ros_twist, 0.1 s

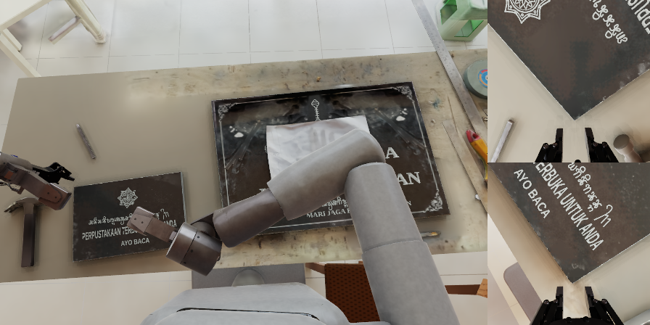R 166 144 50, 3 25 -97, 86 -51 -10, 27. L 351 484 40, -1 -15 -99, -83 55 -7, 28. Camera 156 -17 855, 26 0 -96, -6 -100 -2

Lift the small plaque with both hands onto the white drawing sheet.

right_twist: {linear: {x: 0.003, y: 0.008, z: -0.026}, angular: {x: 0.00, y: 0.00, z: 0.00}}
right_gripper: {position: 0.028}
left_twist: {linear: {x: 0.000, y: 0.000, z: 0.000}, angular: {x: 0.00, y: 0.00, z: 0.00}}
left_gripper: {position: 0.028}
